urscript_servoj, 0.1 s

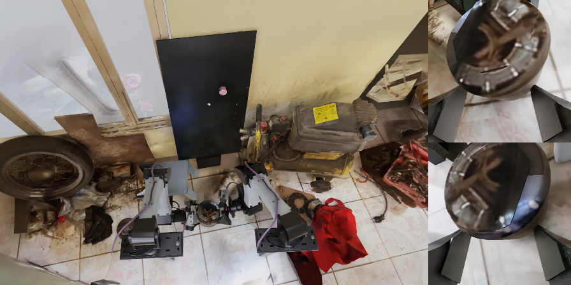R joints 20 205 83 63 -60 -32, 184 -16 59, -5 91 -42, 93 -11 -36, 87. L joints 0 208 76 59 67 89, 188 90 64, 12 -92 -37, -96 -1 -29, 87. Camera -112 34 1413, 46 -3 -89, -4 -100 1
servoj([0.3417, 3.5783, 1.4503, 1.1066, -1.0521, -0.5534]) # right
rq_move(1) # right
servoj([-0.0015, 3.6246, 1.3275, 1.0329, 1.1737, 1.5576]) # left
rq_move(0) # left

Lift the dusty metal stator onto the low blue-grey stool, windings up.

servoj([0.3494, 3.5692, 1.4552, 1.1258, -1.0902, -0.5486]) # right
rq_move(0) # right
servoj([-0.0140, 3.6307, 1.3357, 1.0305, 1.1946, 1.5550]) # left
